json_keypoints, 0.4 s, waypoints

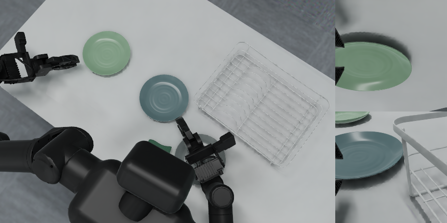R 323 69 58, 43 69 -58, -26 -52 -81, 26. L 300 533 69, 71 -42 -57, 42 -40 82, 25. Camera 26 -74 1433, 22 15 -96, 56 -83 0
{"right": {"points": [271.4, -14.2, 128.4, 329.1, 80.6, 77.1, 317.0, 56.5, 39.7]}, "left": {"points": [214.5, 582.8, 136.9, 309.3, 523.7, 87.5, 290.4, 541.7, 50.5]}}

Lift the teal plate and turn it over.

{"right": {"points": [271.4, -14.2, 128.4, 329.1, 80.6, 77.2, 317.1, 56.4, 39.7]}, "left": {"points": [213.7, 586.1, 129.5, 309.0, 530.2, 77.3, 285.5, 543.8, 40.2]}}
